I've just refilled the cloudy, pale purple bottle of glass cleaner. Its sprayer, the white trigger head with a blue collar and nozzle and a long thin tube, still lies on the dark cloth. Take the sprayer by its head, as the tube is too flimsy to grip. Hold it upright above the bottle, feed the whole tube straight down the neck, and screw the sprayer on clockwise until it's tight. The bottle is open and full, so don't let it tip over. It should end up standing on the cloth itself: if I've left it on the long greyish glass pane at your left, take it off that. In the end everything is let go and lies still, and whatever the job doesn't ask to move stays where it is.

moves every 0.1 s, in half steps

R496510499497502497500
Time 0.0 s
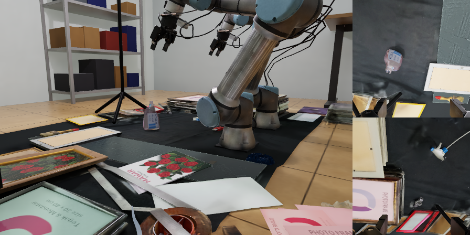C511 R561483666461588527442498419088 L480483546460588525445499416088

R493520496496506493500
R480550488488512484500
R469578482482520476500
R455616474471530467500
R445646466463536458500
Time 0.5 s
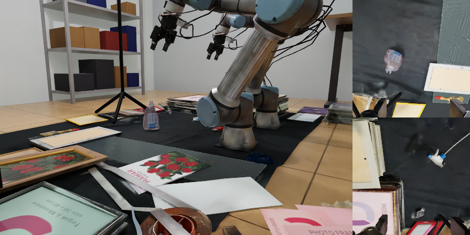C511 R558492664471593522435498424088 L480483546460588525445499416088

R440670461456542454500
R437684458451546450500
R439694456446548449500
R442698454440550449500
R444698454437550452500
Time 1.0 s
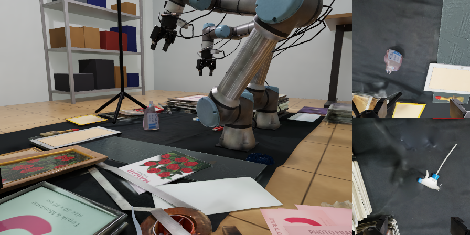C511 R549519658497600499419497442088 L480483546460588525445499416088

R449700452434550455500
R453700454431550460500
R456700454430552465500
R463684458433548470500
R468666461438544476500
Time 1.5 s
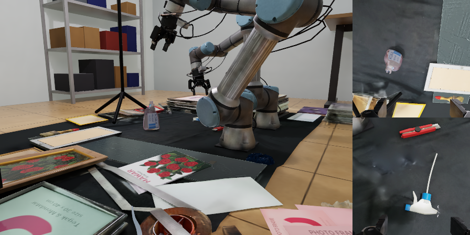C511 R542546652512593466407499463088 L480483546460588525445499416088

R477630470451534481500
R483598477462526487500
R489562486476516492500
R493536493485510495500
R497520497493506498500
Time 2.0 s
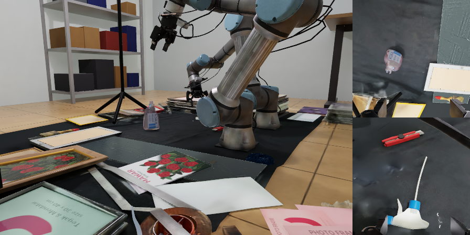C511 R539563648512583445402500478088 L480483546460588525445499416088

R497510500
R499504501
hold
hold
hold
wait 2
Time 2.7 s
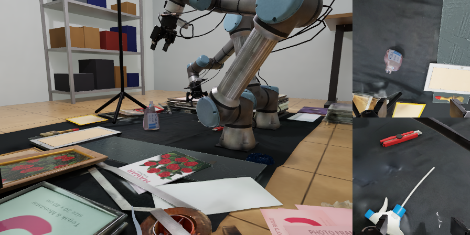C511 R539564648512582444402500479088 L480483546460588525445499416088

R507502499500506500489
R513504499500512500489
R530512499500530500489
R544516499500546500490
R565526501500568500500
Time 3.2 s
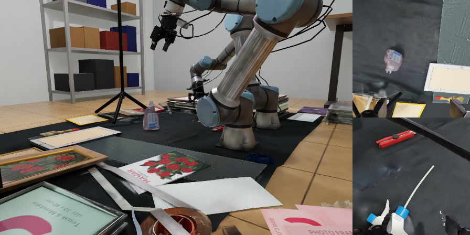C511 R542565648506582443400500490077 L480483546460588525445499416088

R582532502500584500500
R575546492500580500500
R563558481500572500500
R537568467500550500500
R515574458500532500500
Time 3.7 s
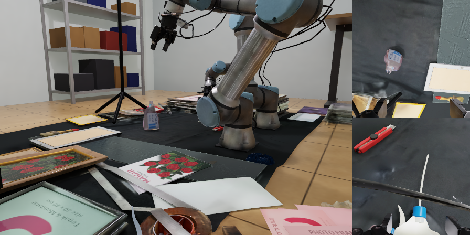C511 R552573646484582445404500527077 L480483546460588525445499416088

R502564459500518500500
R495554463500508500500
R496538473500504500460
R496524482500500500460
R497514489500500500460
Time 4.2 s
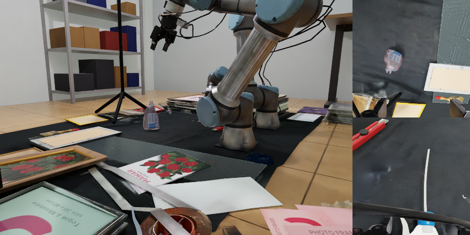C511 R552580641481582446406500533071 L480483546460588525445499416088

R497508494
R499504496500500500460
R500502497500500500460
R499500499500500500460
R499500499500500500460
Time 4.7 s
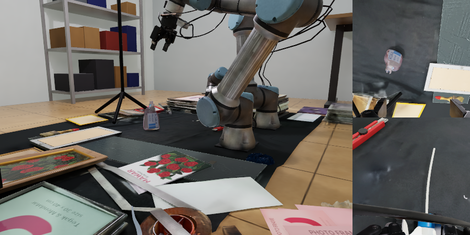C511 R552581641481582446406500533046 L480483546460588525445499416088

R499486499500500500460
R497474497
R494440494507484499490
R490412496516470496490
R483390491528442495490
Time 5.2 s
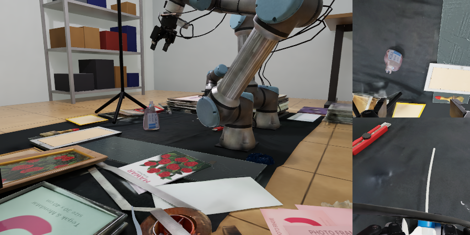C511 R551575640485583447404500528046 L480483546460588525445499416088

R476376487538422494490
R466368480547406497490
R458366474552396500490
R447366468554392507490
R438368465555390511490
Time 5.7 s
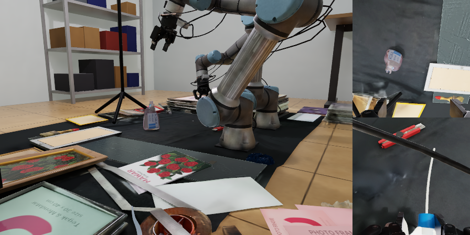C511 R546557637507594466402500481046 L480483546460588525445499416088

R427372459553388518490
R420374455552388522490
R410378450548388529490
R403380446545388535490
R398384440540388539490
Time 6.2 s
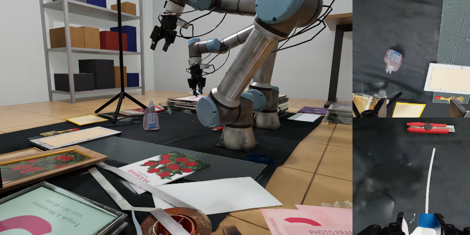C511 R535541631507600493425501434046 L480483546460588525445499416088

R392388437536388543490
R388394433532388547490
R384398428526388550490
R380402424519388554490
R377406421513388554490
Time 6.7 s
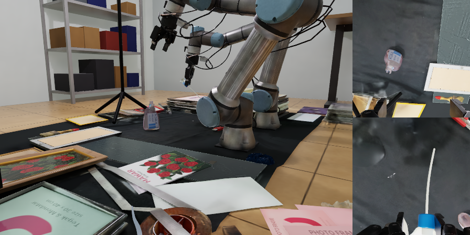C511 R517524621479598506479502402046 L480483546460588525445499416088

R377412418506388555490
R376418417502386557490
R376420417493388556490
R374426418488388556490
R377432418481388555490
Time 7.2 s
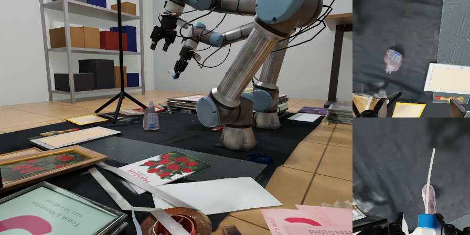C511 R498513608454587484537503407046 L480483546460588525445499416088

R377436418475388552490
R381444420469388549490
R383448421464390546490
R387456423458390540490
R390460426454390536490
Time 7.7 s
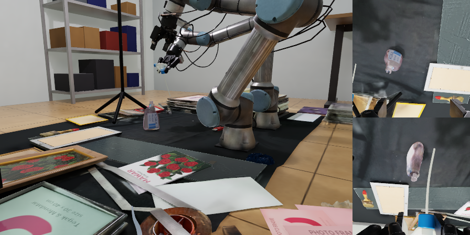C511 R480506596457570443582504443046 L480483546460588525445499416088

R390468426456402529490
R390476426457414522490
R405484436469438514490
R420492446479460509490
R447496462489478505490
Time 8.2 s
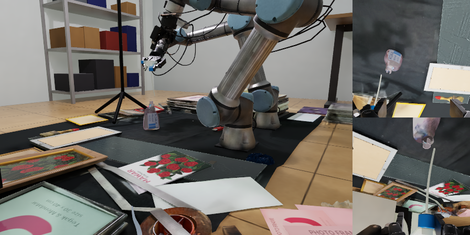C511 R465502586480553418598506480046 L480483546460588525445499416088

R467498477494490503490
R482498487
R490498493
R496496496
R499496499
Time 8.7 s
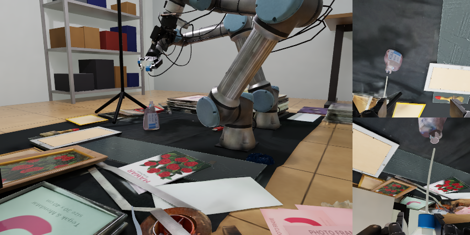C511 R462502583482551416598507483046 L480483546460588525445499416088

hold
hold
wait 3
R501512501
R503524500
R503538500
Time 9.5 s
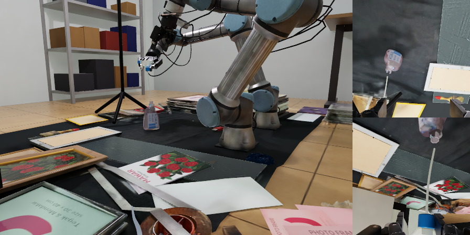C511 R462503583482551416598507483046 L480483546460588525445499416088

R503550500
R504560501
R506568500
R511588500
R516604499
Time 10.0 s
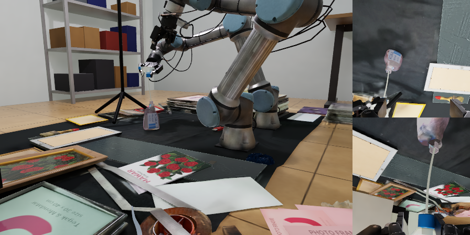C511 R462512583482551416598507483046 L480483546460588525445499416088

R517620498
R517630498
R516632499
R513634499
R510614499
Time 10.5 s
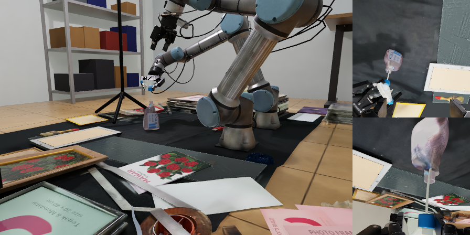C511 R464530583482551416598507483046 L480483546460588525445499416088

R508596500
R506566500
R504542501
R503524500
R503512500
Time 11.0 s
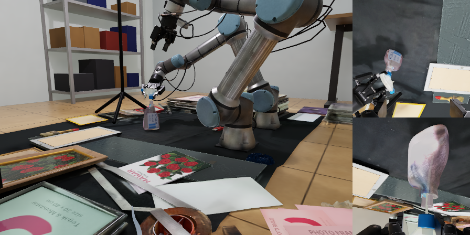C511 R465539583482551416598507483046 L480483546460588525445499416088

R503508500
R501504501
hold
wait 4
R500506500499502501490
R499514501
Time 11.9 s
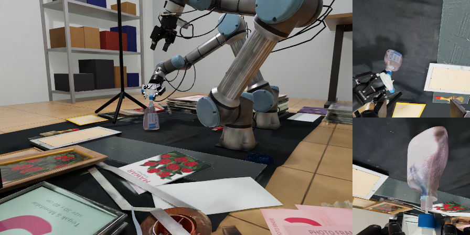C511 R465540583482551416598507483046 L480483546460588525445499416088

R499524501
R499530501
R499530501499512499490
R500530503499524499490
R500524503499540499490
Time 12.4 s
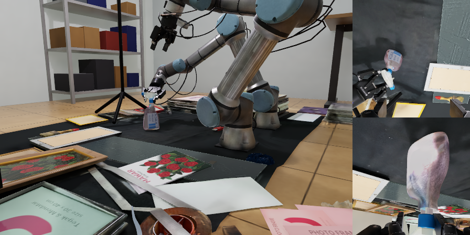C511 R465545583478551417597506478046 L480483546460588525445499416088

R501514504500550500490
R501506504499560501490
R504506504500564500490
R506504506500570500490
R507504504499572499490
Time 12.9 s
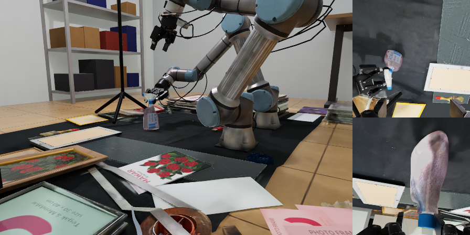C511 R465546584453551428586507450046 L480483546460588525445499416088

R508504506499576499490
R508504506497578500490
R508504506497578500490
R508504506499576501490
R507504504499572501490
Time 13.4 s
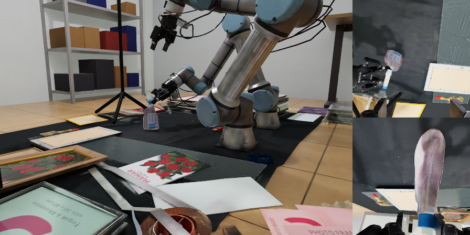C511 R465546585429551451560507420046 L480483546460588525445499416088

R507504504497570500490
R507504504497566500490
R507504504497562500490
R507504504499558499490
R508506503499554499490
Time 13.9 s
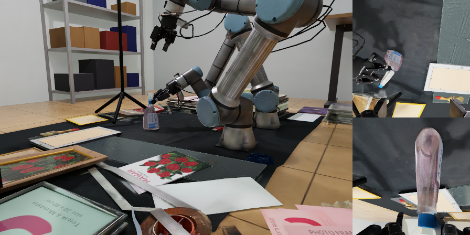C511 R466546586417550477530507405046 L480483546460588525445499416088

R508506503499552499490
R508506503499550499490
R507506502499548499490
R507504502499548499490
R508504500499548499490
